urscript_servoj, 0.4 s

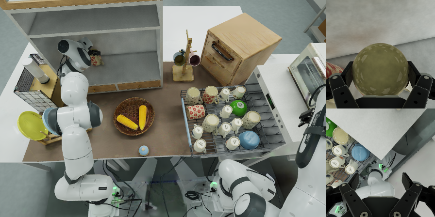R joints -34 -46 -10 -115 -9 69 4, 137 -585 431, -1 0 -100, -73 -68 1, 88. L joints -4 42 13 -68 -35 144 37, 886 471 187, 64 -10 -76, -16 -99 0, 80. Camera -89 18 1090, 49 -2 -87, -5 -100 0
servoj([-0.5895, -0.8092, -0.1829, -2.0122, -0.1539, 1.2000, 0.0667]) # right
rq_move(0) # right
servoj([-0.0649, 0.7256, 0.2345, -1.1941, -0.6170, 2.5150, 0.6385]) # left
rq_move(23) # left

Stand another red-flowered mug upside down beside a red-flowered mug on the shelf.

servoj([-0.0637, 0.7267, 0.2344, -1.1923, -0.6171, 2.5133, 0.6319]) # left
rq_move(125) # left
